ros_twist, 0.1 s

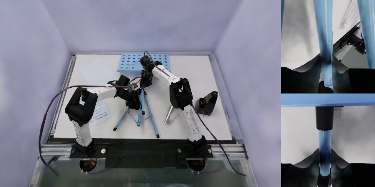R 443 -12 35, 24 25 -94, -13 -95 -29, 19. L 252 6 75, -11 -75 -66, 8 -67 74, 18. Camera -165 2 957, 51 0 -86, 0 -100 0

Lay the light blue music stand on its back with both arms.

right_twist: {linear: {x: -0.002, y: -0.005, z: -0.025}, angular: {x: 0.01, y: 0.06, z: -0.01}}
right_gripper: {position: 0.000}
left_twist: {linear: {x: 0.001, y: 0.002, z: -0.016}, angular: {x: -0.01, y: 0.05, z: 0.00}}
left_gripper: {position: 0.000}
